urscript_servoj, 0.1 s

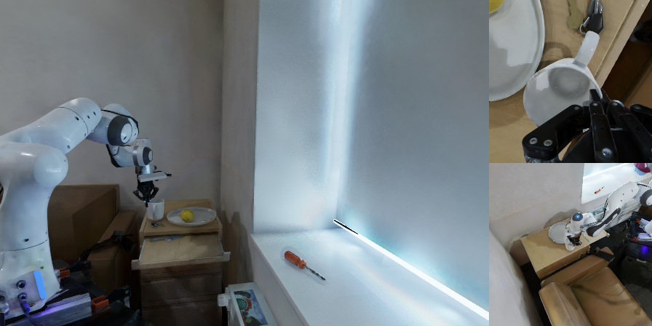R joints 24 60 16 -66 -20 126 -33, 642 427 129, 6 -2 -100, -96 27 -6, 6. Camera -208 -849 550, 79 60 -13, 61 -79 2
servoj([0.4175, 1.0415, 0.2726, -1.1457, -0.3444, 2.1957, -0.5770])
rq_move(237)

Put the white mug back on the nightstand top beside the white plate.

servoj([0.4195, 1.0791, 0.2730, -1.0853, -0.3389, 2.1724, -0.5912])
rq_move(254)
